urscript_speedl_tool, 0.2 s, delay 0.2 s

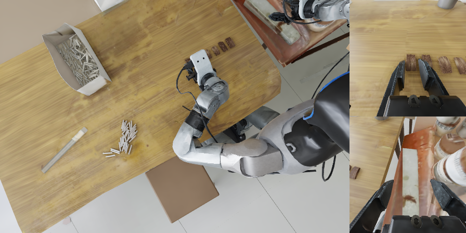R 343 684 470, -45 74 51, 74 -1 67, 76. L 50 733 297, -42 56 72, 86 0 50, 25. Camera 742, -1 99 15, 100 1 0

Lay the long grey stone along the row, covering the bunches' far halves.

speedl(in_tool([-0.071, -0.002, 0.080, 0.06, -0.03, -0.01]), a=5) # right
rq_move(19) # right
speedl(in_tool([0.002, -0.002, 0.001, 0.00, 0.00, 0.00]), a=5) # left
rq_move(180) # left
